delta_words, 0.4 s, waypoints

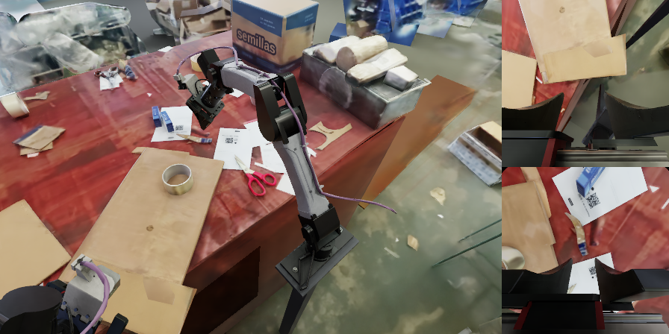R -159 602 744, -55 81 21, 38 1 93, 48. L -285 552 107, 8 77 63, 89 22 -39, 87. Camera 697, 0 75 66, 100 0 0

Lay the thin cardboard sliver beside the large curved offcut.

R left 32 down 25 near 4 tipnear 1 tipright 3 open 1 L right 0 open 1
